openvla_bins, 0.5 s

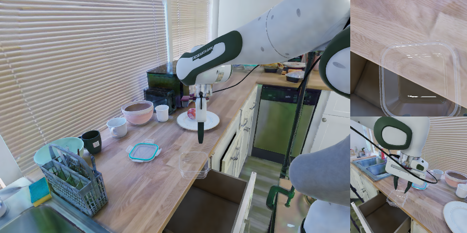R 102 81 761, 3 97 23, 12 -23 97, 52. Camera 813, -5 -89 -46

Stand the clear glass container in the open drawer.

125 118 145 127 123 129 155
